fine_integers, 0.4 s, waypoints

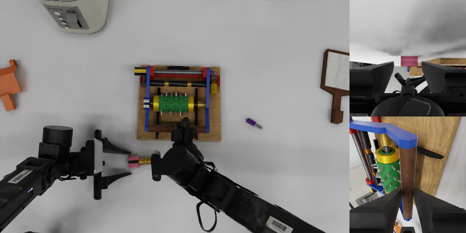R 299 -3 57, 73 26 -63, -66 0 -75, 19. L 213 129 17, 7 -87 -49, 100 8 -1, 49. Camera 160 5 759, 24 0 -97, 2 -100 0
29892,-317,5719,-17302,15381,-5317,1921,21283,12880,1684,14984,16352,-8810,4861

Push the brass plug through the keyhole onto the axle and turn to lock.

29939,-351,5783,-17273,15395,-5327,0,21642,11804,859,14932,16475,-8650,4986
